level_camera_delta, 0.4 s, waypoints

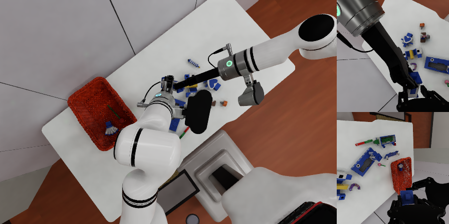R 42 519 136, -73 68 -11, -60 -71 -37, 32. L 5 524 131, 13 86 50, -9 51 -85, 38. Camera 825, 0 100 9, 100 0 0

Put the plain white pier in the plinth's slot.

R500500500500500500468 L495459486500500500501
